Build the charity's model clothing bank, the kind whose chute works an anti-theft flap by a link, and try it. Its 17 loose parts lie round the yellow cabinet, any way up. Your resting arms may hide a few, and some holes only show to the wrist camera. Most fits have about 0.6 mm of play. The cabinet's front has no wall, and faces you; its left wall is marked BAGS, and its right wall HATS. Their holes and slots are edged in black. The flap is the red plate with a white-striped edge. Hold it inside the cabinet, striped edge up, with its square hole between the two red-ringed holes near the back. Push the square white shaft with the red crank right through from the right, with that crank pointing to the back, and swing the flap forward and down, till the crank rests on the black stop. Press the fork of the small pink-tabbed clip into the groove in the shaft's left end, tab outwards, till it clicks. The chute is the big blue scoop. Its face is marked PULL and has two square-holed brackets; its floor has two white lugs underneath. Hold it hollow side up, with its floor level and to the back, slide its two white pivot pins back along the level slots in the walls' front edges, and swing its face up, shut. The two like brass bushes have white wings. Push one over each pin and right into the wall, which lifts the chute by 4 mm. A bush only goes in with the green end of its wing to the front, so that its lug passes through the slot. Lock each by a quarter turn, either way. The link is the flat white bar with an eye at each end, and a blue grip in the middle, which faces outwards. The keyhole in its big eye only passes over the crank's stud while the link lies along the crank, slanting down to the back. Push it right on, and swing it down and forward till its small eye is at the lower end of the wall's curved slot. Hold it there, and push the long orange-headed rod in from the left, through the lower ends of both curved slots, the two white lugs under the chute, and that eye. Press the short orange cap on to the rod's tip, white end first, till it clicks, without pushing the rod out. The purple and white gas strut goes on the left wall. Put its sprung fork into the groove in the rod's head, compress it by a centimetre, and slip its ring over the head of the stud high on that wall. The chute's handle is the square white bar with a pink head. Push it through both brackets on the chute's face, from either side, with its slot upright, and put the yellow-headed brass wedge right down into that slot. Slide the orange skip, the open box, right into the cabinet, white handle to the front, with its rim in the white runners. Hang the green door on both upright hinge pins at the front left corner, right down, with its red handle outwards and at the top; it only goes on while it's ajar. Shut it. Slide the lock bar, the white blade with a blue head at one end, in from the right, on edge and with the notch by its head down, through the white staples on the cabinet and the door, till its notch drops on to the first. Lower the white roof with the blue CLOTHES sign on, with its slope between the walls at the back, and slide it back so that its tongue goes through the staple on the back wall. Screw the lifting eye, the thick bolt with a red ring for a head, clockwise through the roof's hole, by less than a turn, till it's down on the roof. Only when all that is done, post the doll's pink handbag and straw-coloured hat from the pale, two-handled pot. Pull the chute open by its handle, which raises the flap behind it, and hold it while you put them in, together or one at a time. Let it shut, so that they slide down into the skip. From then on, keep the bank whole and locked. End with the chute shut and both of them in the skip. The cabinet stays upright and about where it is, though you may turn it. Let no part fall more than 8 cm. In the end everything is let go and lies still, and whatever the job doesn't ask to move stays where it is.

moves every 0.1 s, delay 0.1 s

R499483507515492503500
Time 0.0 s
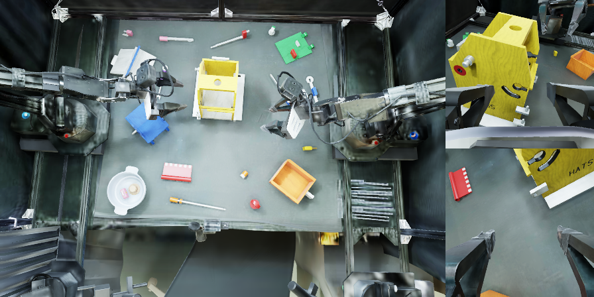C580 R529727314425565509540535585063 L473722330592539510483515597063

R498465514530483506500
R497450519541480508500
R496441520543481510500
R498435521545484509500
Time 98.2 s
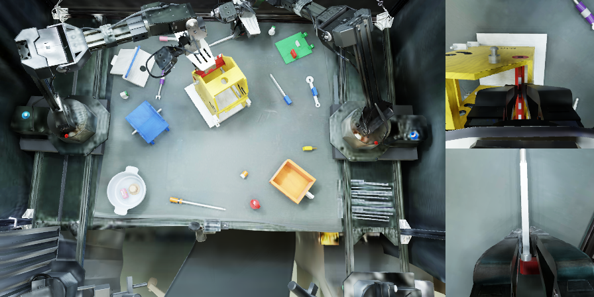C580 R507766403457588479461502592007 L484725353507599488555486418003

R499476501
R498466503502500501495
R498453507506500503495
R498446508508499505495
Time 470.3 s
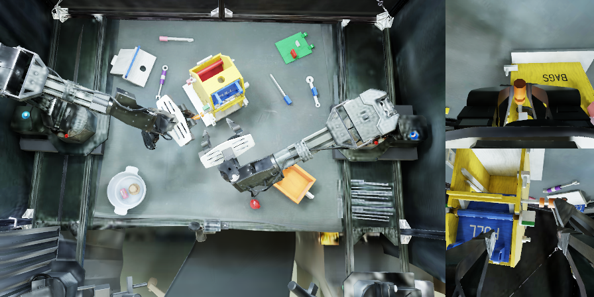C580 R497725309477564574409512461063 L479740319542587527551501414013

R560484526475527511500
R559494537475532514500
R558501540476535516500
R557509538478538517500
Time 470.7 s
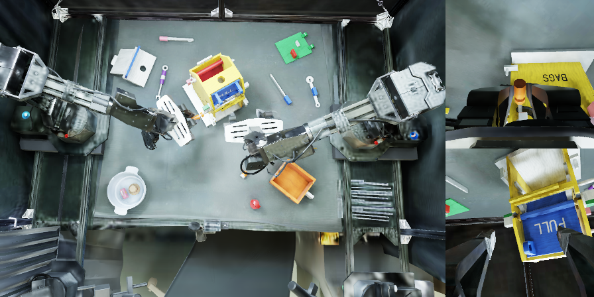C580 R517719318488581557401489494063 L479740319542587527551501414013

R556515537480540517500
R556521534483541516500
R556525532485542515500
R556530528489542513500
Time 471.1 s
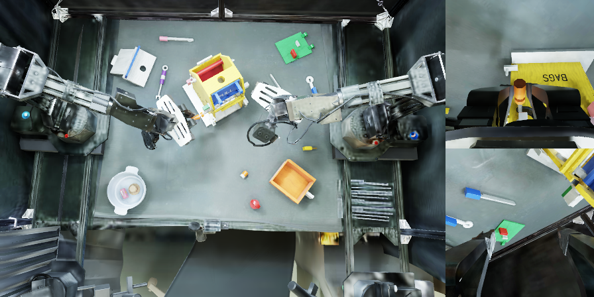C580 R537723332493590542416472546063 L479740319542587527551502414013

R557533527491542511500
R557536524494539507500
R557537522496537505500
R548534517498529500500
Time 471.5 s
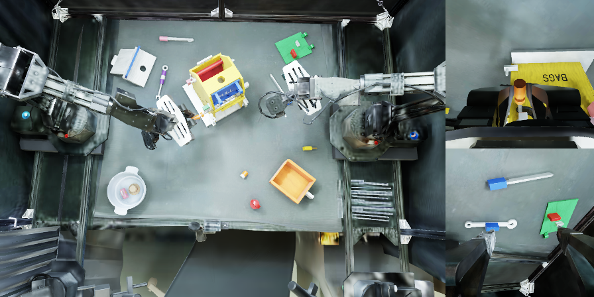C580 R556733342499593535454468583063 L479740319542587527551502414013

R540528512500521497500
R524518506500511496500
R511510502500504497500
R504506499
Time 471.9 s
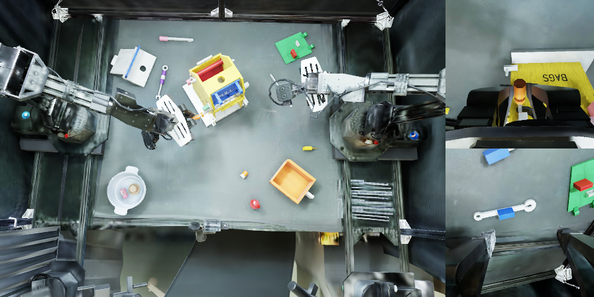C580 R568741347508594534474468591063 L479740319542587527551502414013

R503505499
R502505499
R502505499
R502505499
R502505498
R502505499
R501504499
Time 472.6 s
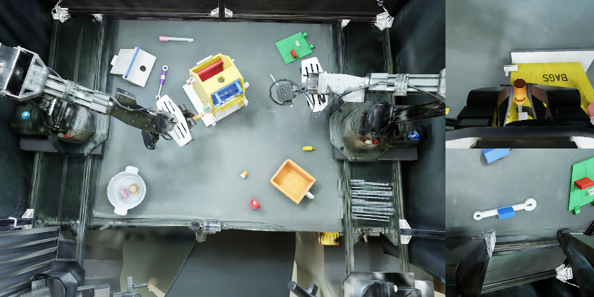C580 R569741347508593535475468591063 L479740319542587527551502414013

R502504499
R502503499
R501503499
R502504499
R502504499
R501504499
R502504499
R502504499
R502504499
R501503499
R502504499
R501504499
R501504499
R501504499
R501503499
R504505500498510502466
R506507501497519505466
R510512503495533507479
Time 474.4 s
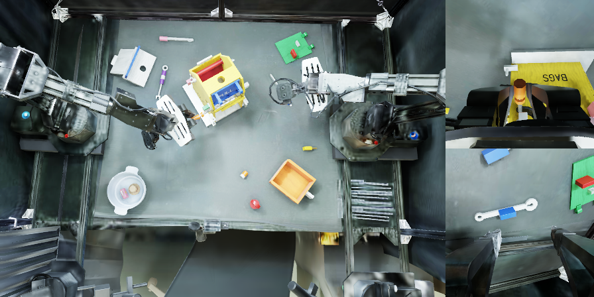C580 R569741347508594534481468593042 L479740319542587527551502414013

R514517502493542508500
R515519502493547509500
R514519501493548509500
R512518501493548508500
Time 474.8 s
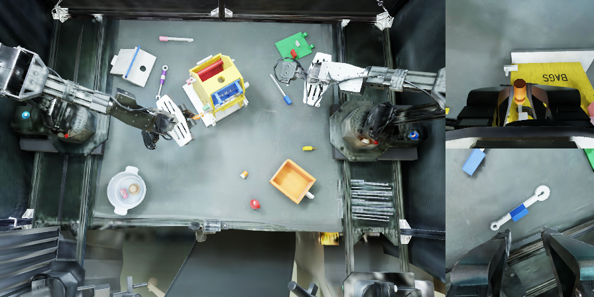C580 R573746348511597522533475591030 L479740319542587527551502414013

R511517501493548508500
R510516501493548508500
R509515502494549507500
R507513502495541505500
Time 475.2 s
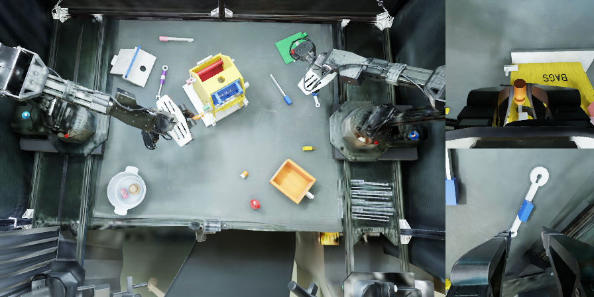C580 R577750350509599510581487557030 L479740319542587527551502414013

R506511501496533504500
R503507500497518502500
R501505498498507501500
R501504498498502500500
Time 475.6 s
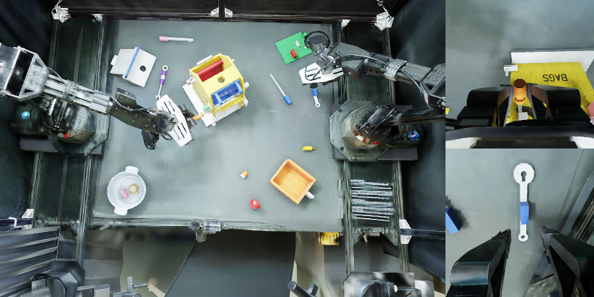C580 R578753351506600504596494526030 L479740319542587527551502414013

R501503498
R501503498
R502503498
R501503498
R502503498
R502503498
R501503498
R501503498
R501503498
R501503499
R501503498
R501503498
R501503498
R501503498
R501503498
R501503498
R501503498
R501503498
R501503499
R501503498
R502503498
R501503498
R503512498
R504520498
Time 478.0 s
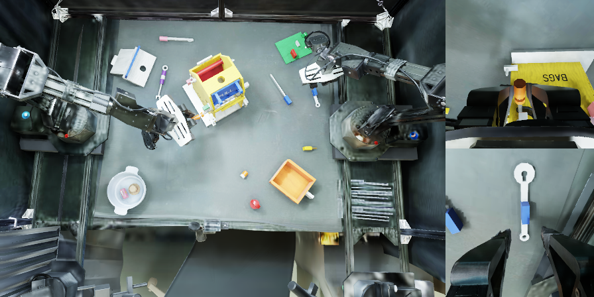C580 R578753350505600503597494525030 L479740319542587527551502414013

R504523499
R504517498498501499500
R503515498
R504514498
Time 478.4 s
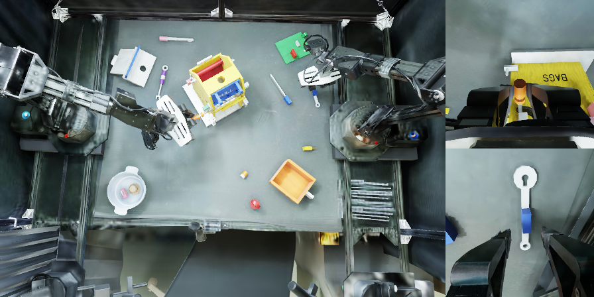C580 R579759350505600503597494524030 L479740319542587527551502414013

R504514498
R504512498
R504509498
R503509498
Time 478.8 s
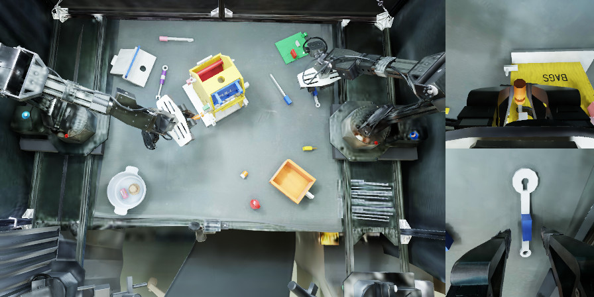C580 R579762351505600503597494524030 L479740319542587527551502414013

R503510498
R503511498
R503508498
R503505498
